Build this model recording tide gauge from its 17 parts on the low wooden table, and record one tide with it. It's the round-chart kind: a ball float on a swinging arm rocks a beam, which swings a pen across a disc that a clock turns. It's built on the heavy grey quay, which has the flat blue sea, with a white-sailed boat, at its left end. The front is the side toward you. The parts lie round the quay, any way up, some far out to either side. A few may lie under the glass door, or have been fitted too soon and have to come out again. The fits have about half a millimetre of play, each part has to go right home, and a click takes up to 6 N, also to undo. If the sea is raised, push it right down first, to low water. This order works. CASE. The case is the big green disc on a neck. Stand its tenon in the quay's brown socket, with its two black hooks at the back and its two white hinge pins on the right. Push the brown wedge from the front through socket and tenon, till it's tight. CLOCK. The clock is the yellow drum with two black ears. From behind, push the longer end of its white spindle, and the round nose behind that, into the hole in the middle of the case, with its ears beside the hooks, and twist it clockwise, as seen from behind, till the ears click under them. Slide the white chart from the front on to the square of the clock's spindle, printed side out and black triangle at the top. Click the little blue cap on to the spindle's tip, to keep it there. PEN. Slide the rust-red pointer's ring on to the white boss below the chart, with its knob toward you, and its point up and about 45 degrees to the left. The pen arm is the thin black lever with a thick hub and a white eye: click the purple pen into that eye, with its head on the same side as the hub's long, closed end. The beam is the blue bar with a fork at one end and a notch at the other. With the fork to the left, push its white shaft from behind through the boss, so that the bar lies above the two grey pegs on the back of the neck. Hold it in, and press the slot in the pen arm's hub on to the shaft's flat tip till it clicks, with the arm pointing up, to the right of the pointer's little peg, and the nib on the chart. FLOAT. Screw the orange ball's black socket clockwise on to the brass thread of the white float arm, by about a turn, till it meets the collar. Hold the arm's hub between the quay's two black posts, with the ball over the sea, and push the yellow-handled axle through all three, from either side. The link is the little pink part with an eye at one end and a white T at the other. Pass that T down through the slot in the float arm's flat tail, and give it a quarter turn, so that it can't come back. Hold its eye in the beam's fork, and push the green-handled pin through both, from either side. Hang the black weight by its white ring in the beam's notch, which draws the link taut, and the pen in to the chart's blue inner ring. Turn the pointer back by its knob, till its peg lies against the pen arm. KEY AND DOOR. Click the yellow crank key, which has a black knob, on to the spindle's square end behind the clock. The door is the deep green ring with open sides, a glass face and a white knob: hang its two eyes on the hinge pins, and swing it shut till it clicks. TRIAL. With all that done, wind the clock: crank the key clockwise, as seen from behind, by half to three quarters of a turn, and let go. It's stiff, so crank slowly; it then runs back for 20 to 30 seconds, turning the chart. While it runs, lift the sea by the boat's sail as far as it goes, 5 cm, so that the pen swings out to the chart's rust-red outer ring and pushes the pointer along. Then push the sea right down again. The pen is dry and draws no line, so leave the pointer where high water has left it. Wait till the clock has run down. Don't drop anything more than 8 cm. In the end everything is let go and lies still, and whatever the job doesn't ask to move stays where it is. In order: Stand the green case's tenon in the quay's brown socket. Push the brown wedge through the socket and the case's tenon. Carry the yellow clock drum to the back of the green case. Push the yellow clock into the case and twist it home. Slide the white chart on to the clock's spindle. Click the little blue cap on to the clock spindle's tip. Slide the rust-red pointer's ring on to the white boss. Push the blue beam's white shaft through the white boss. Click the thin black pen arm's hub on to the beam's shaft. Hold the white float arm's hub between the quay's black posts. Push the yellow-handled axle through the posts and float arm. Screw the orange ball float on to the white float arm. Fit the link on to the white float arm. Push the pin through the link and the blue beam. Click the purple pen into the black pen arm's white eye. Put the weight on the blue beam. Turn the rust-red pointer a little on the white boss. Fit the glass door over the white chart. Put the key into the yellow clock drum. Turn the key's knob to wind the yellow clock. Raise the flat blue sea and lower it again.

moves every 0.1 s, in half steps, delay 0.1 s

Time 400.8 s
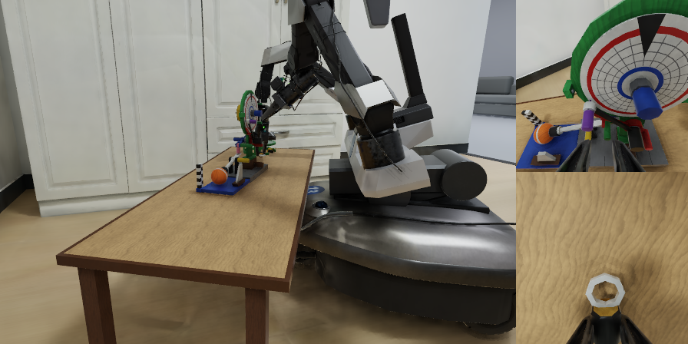C514 R503567590497598519402501480022 L504523524427566517530509595020

R487474490481506503490 L526532536508496507500
R484476491481506503490 L522544541502500505500
R486478481473506502490 L510542551505496509500
R486480486478506502490 L507538548506496507500
